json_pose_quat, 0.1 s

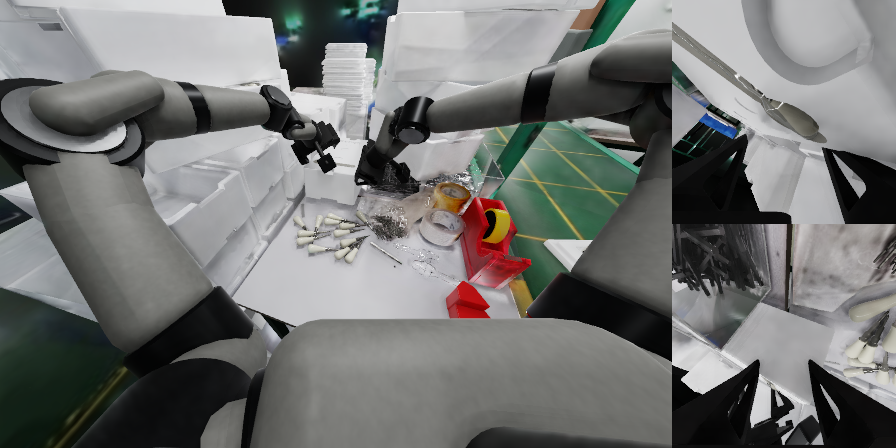R 574 -11 117, 49 35 -80, -87 28 -41, 58. L 668 113 141, 62 -17 -76, -27 87 -42, 90. Base. Camera 65 61 421, 70 1 -71, 0 -100 -1
{"right": {"position": [0.574, -0.011, 0.117], "rotation": [0.315, -0.600, 0.735, -0.022], "gripper": 0.058}, "left": {"position": [0.668, 0.113, 0.141], "rotation": [0.303, -0.203, 0.917, -0.161], "gripper": 0.090}, "base": [0.000, 0.000, 0.000]}

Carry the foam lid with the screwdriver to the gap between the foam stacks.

{"right": {"position": [0.578, -0.012, 0.110], "rotation": [0.322, -0.597, 0.734, -0.031]}, "left": {"position": [0.669, 0.111, 0.132], "rotation": [0.302, -0.200, 0.918, -0.161], "gripper": 0.089}}
